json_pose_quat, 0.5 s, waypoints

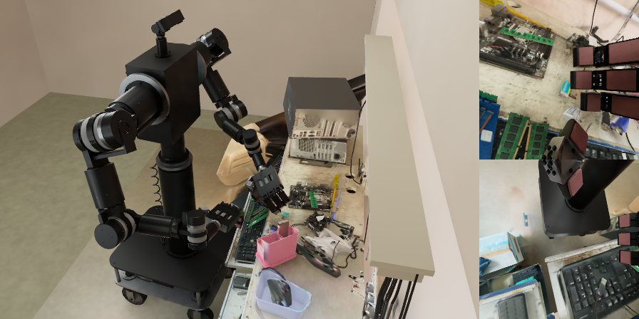R 296 -240 22, -77 51 -38, 63 52 -58, 100, tips -32 88 165, 24 193 213, 20 219 189, 21 238 158. L 518 -43 48, -15 -61 -78, -97 22 1, 21, tips -20 -100 155, -26 -127 145, -41 -137 114, -40 -156 89. Camera 864 -1477 1323, -28 78 -56, 94 34 0
{"right": {"position": [0.296, -0.240, 0.022], "rotation": [0.556, -0.490, -0.671, 0.023], "gripper": 0.100, "thumb": [-0.032, 0.088, 0.165], "index": [0.024, 0.193, 0.213], "middle": [0.020, 0.219, 0.189], "ring": [0.021, 0.238, 0.158]}, "left": {"position": [0.518, -0.043, 0.048], "rotation": [0.262, 0.589, -0.737, 0.203], "gripper": 0.021, "thumb": [-0.020, -0.100, 0.155], "index": [-0.026, -0.127, 0.145], "middle": [-0.041, -0.137, 0.114], "ring": [-0.040, -0.156, 0.089]}}

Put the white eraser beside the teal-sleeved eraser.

{"right": {"rotation": [0.557, -0.490, -0.671, 0.023], "thumb": [-0.031, 0.088, 0.164], "middle": [0.021, 0.220, 0.189]}, "left": {"position": [0.555, -0.066, 0.035], "rotation": [0.267, 0.662, -0.662, 0.226], "thumb": [-0.019, -0.100, 0.155], "index": [-0.026, -0.128, 0.145], "middle": [-0.041, -0.136, 0.114]}}
